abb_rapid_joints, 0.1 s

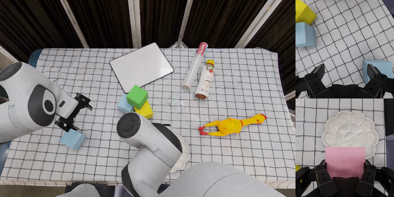R joints 12 -9 36 -160 -8 140 97, 243 -37 97, -1 -28 -96, -100 -3 2, 59. L joints -3 -20 15 -163 -12 136 91, 321 271 147, -8 -26 -96, -90 43 -4, 85. Camera 147 3 839, 37 2 -93, 7 -100 1
T_ROB_R: MoveAbsJ [11.8,-8.8,36.0,-160.2,-8.1,140.4,97.1], vmax, fine, tool0;
T_ROB_R: g_MoveTo 59.3;
T_ROB_L: MoveAbsJ [-3.5,-20.0,15.3,-163.2,-12.3,135.5,91.2], vmax, fine, tool0;
T_ROB_L: g_MoveTo 84.9;

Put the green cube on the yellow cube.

T_ROB_R: MoveAbsJ [13.0,-18.0,32.4,-168.3,-2.3,141.3,92.4], vmax, fine, tool0;
T_ROB_R: g_MoveTo 19.2;
T_ROB_L: MoveAbsJ [-7.0,-15.0,12.1,-157.4,-15.0,133.7,86.7], vmax, fine, tool0;
T_ROB_L: g_MoveTo 85.0;
